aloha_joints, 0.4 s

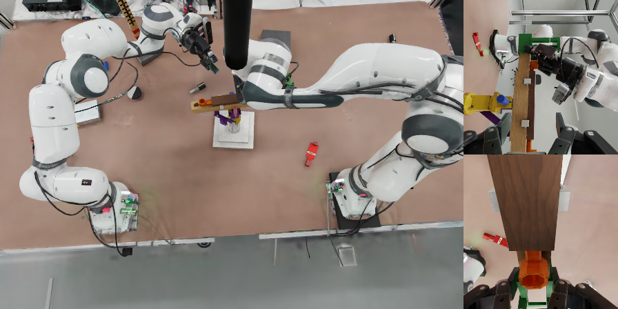R joints 50 2 7 -114 -18 94 -33, 312 -184 293, 6 -49 -87, 99 12 0, 43. L joints -6 54 -29 -70 -55 75 30, 435 41 321, -81 -59 1, 1 0 100, 60. Camera -177 11 1164, 29 -1 -96, -6 -100 0
[-0.102, 0.951, -0.510, -1.226, -0.969, 1.317, 0.521, 0.71, 0.879, 0.035, 0.123, -1.994, -0.309, 1.632, -0.569, 0.51]

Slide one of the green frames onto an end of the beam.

[-0.102, 0.951, -0.510, -1.226, -0.968, 1.317, 0.521, 0.71, 0.894, 0.106, 0.134, -1.910, -0.307, 1.605, -0.547, 0.04]
